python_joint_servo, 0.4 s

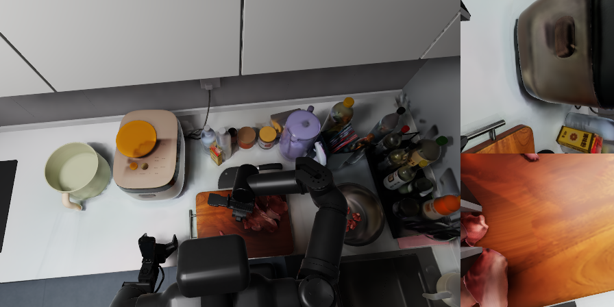R joints 100 -153 -68 -104 -97 65 -22, 313 -95 61, 0 -1 -100, 95 -30 0, 39. L joints 58 9 3 -142 4 27 -3, 256 229 110, 81 -12 -57, -15 -99 -1, 107. Camera 65 -45 1342, 38 -3 -93, -10 -99 -1
right.servo_j([1.738, -2.673, -1.192, -1.811, -1.686, 1.139, -0.379])
right.gripper.move(0.039)
left.servo_j([1.010, 0.163, 0.051, -2.483, 0.072, 0.477, -0.052])
left.gripper.move(0.107)

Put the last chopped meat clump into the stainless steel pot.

right.servo_j([1.757, -2.670, -1.187, -1.798, -1.665, 1.119, -0.370])
right.gripper.move(0.038)
